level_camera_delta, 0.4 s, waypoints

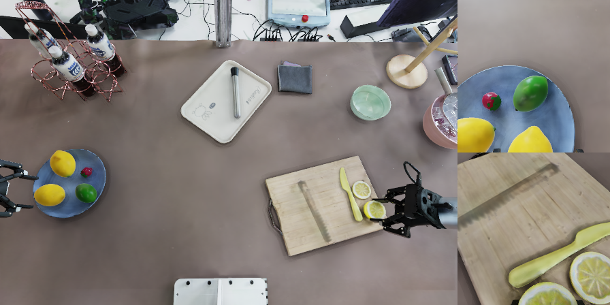R 456 772 99, -45 88 14, 31 0 95, 58. L -534 700 137, 47 88 4, 8 0 -100, 75. Camera 816, 1 94 35, 100 -1 0

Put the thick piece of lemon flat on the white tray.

R501471500500500500459 L500500500500500500501
